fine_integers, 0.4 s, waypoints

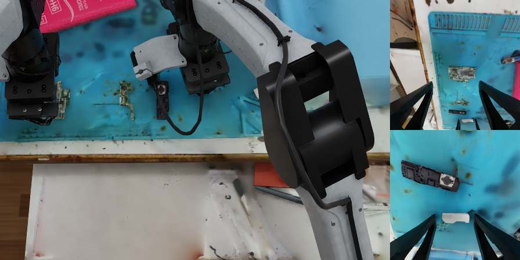R 410 -26 14, 0 0 -100, 96 30 0, 67. L 353 208 56, -7 1 -100, 100 6 -7, 84. Camera -3 13 858, 35 -4 -94, -2 -100 3
41016,-2627,1418,18608,25262,21,6728,35321,20763,5551,-21192,-22479,633,8420

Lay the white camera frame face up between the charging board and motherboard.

40612,-2820,618,18715,25237,-222,3782,36121,20749,7351,-21454,-22758,175,8528
